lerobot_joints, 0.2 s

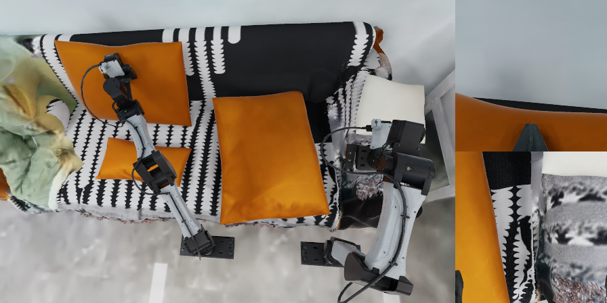R joints -13 78 98 -83 -7 -10, 281 -275 304, 47 1 -88, -2 -100 -3, 98. L joints 31 148 140 18 15 -2, 643 571 331, 95 28 17, 28 -96 -1, 0. Camera -5 21 1067, 35 13 -93, 7 -99 -12
{"right_j1.pos": -13.3, "right_j2.pos": 78.1, "right_j3.pos": 97.8, "right_j4.pos": -82.8, "right_j5.pos": -6.8, "right_j6.pos": -10.2, "right_grip.pos": 100, "left_j1.pos": 31.3, "left_j2.pos": 148.1, "left_j3.pos": 140.5, "left_j4.pos": 17.9, "left_j5.pos": 14.8, "left_j6.pos": -2.0, "left_grip.pos": 0}

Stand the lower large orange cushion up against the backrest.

{"right_j1.pos": -13.3, "right_j2.pos": 78.1, "right_j3.pos": 97.8, "right_j4.pos": -82.8, "right_j5.pos": -6.8, "right_j6.pos": -10.2, "right_grip.pos": 100, "left_j1.pos": 31.1, "left_j2.pos": 144.3, "left_j3.pos": 131.1, "left_j4.pos": 20.6, "left_j5.pos": 15.2, "left_j6.pos": -1.7, "left_grip.pos": 0}
